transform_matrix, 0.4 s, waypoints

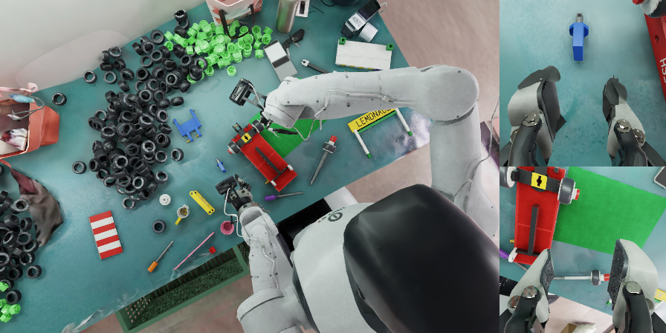R 458 -21 287, 20 6 -98, 51 -86 6, 50. L 326 193 70, 76 5 -65, 7 -100 0, 36. Camera 296 130 1265, 4 -2 -100, -48 -88 0
right matrix: 0.837 0.507 0.204 0.458 0.507 -0.860 0.057 -0.021 0.204 0.056 -0.977 0.287; gripper: 0.050
left matrix: 0.646 0.070 0.760 0.326 0.046 -0.998 0.053 0.193 0.762 0.001 -0.647 0.070; gripper: 0.036

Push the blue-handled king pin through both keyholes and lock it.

right matrix: 0.702 0.704 0.109 0.418 0.705 -0.708 0.030 -0.172 0.099 0.056 -0.994 0.289
left matrix: 0.646 0.071 0.760 0.325 0.046 -0.997 0.054 0.194 0.762 0.001 -0.648 0.069; gripper: 0.034
